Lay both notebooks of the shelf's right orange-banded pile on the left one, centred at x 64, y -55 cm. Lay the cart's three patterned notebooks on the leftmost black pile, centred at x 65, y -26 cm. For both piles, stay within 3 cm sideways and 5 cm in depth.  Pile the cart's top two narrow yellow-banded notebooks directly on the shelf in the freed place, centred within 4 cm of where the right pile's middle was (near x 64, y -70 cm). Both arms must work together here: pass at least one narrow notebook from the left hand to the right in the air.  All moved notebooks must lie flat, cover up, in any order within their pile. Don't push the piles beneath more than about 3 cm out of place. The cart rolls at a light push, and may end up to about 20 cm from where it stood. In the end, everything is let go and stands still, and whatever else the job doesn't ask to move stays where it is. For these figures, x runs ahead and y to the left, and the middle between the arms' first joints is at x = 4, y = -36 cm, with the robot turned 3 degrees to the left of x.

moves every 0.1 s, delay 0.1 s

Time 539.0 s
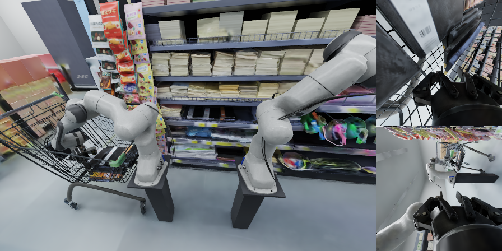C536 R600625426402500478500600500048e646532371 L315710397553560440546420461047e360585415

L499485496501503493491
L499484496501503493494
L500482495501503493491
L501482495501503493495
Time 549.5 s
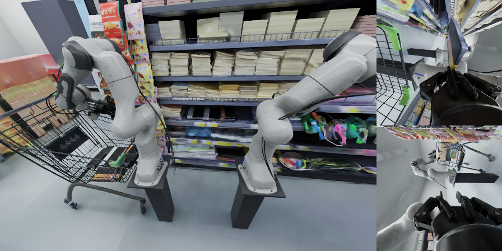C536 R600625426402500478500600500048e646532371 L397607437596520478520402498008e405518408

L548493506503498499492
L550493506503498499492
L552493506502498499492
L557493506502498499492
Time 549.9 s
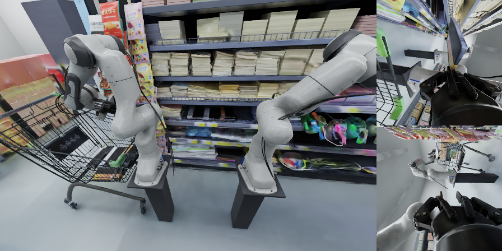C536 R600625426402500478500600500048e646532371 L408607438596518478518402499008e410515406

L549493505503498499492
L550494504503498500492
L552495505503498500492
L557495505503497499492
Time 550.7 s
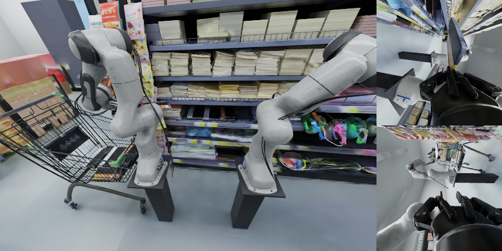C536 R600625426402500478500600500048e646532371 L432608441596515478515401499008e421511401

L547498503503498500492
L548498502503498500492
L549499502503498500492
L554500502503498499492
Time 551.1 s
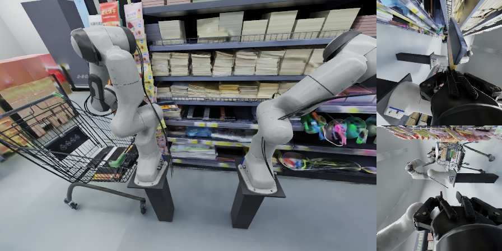C536 R600625426402500478500600500048e646532371 L446609442597514478515401499008e426509398

L545500500503498499492
L547500498503498499492
L548500498503498500492
L553501497503498499492
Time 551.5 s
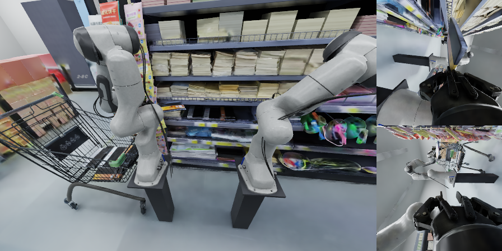C536 R600625426402500478500600500048e646532371 L458611442597513479513401499008e430509396

L544499497502498500492
L545499495502499500492
L546500495
L552500494503499499492
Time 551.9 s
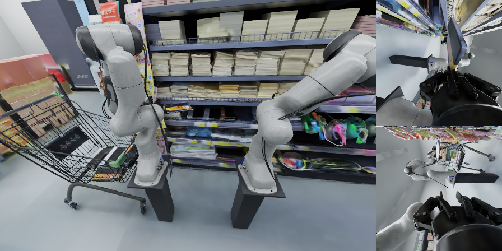C536 R600625426402500478500600500048e646532371 L469613441597512478513401500008e433508394

L543499494503499499492
L544500493503500499492
L545501493503501499492
L551502493503501498492
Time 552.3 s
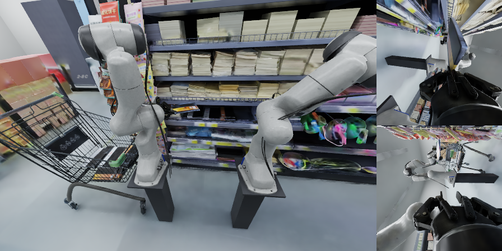C536 R600625426402500478500600500048e646532371 L481614440597511477511401500008e437508393

L542500493503501498492
L542501492503502498492
L543502493503502498492
L549503493503502498492
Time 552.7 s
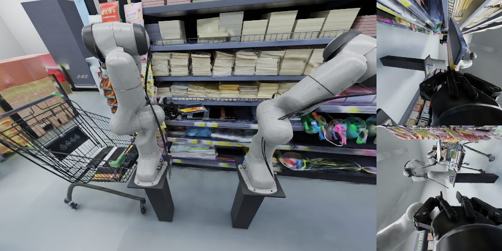C536 R600625426402500478500600500048e646532371 L492615439596510474510401500008e439508394

L539502493503502498492
L540503492502502497492
L541504492502502497492
L547506492502502496492
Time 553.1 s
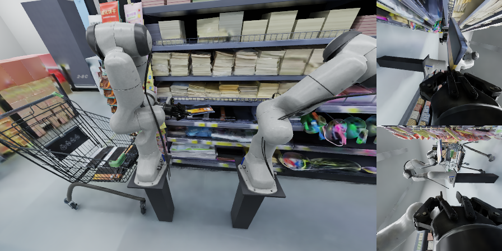C536 R600625426402500478500600500048e646532371 L503616437595509471510400500008e441508395

L537505493502502497492
L538505490503502496492
L540506490503502496492
L546507488503503495492
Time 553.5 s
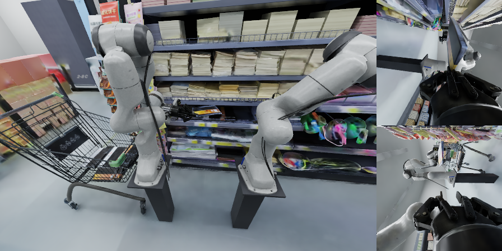C536 R600625426402500478500600500048e646532371 L514618434595507469508400501008e442509398

L537505490503503496492
L537506487503503496492
L538507485503503496492
L542508480503504496492
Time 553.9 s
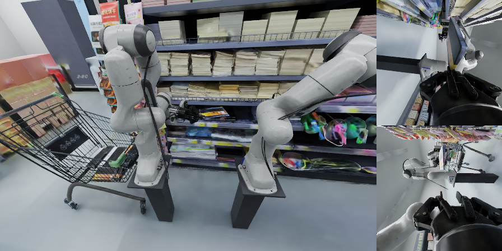C536 R600625426402500478500600500048e646532371 L525620429593505465506400502008e444510402

L534506483503503496492
L534507481503503496492
L535508480503503496492
L537509477503503496492
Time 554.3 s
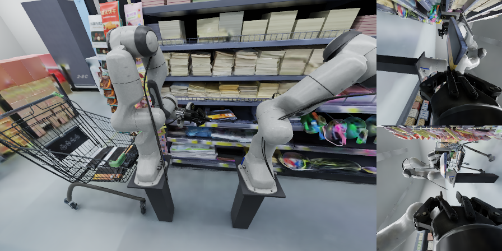C536 R600625426402500478500600500048e646532371 L534622423592503460504400502008e446511407

L533508479503503497492
L529508480503502497492
L524507484503502497492
L521506486503501497492
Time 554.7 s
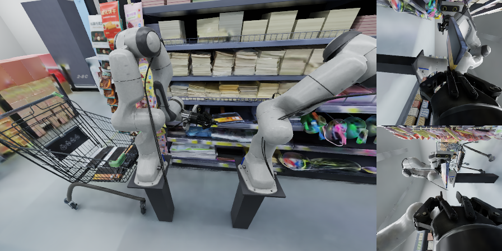C536 R600625426402500478500600500048e646532371 L543624416590501456503400503008e449513412

L518506488503501497492
L516506489503500498492
L514505491503500498492
L512505492504500498492
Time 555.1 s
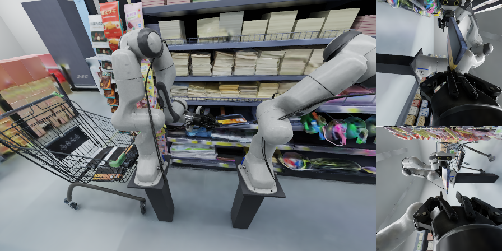C536 R600625426402500478500600500048e646532371 L547625413589500454502400503008e450514415

L511504492504500498492
L511504493504500498492
L511504493504500498492
L509504494504499499492
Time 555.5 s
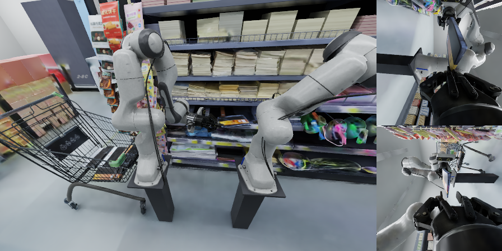C536 R600625426402500478500600500048e646532371 L549625411588499453501400503008e451515417

L506504496503499499492
L504503497503499499492
L503503498504499499492
L503503498504499499492
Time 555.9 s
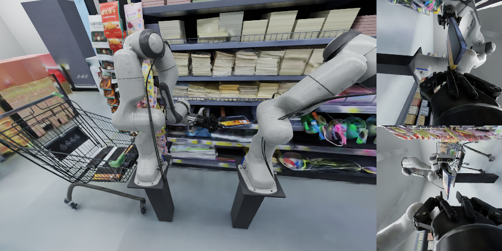C536 R600625426402500478500600500048e646532371 L550625410588499453501400504008e452515418

L503503498504499499492
L502502498503499499492
hold
hold
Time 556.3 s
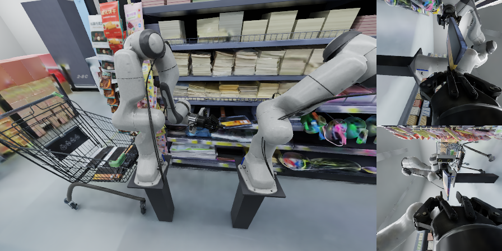C536 R600625426402500478500600500048e646532371 L551626410588500453500400500008e452515417

L499501502
L498501502
hold
hold
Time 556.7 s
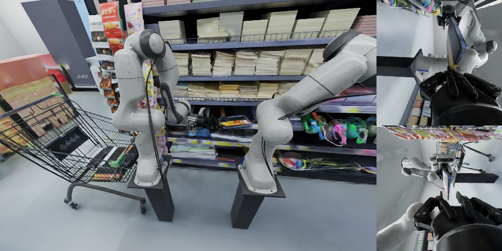C536 R600625426402500478500600500048e646532371 L551626410589500454500400500008e452515417

hold
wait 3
R490501499
R480503498
R480503499
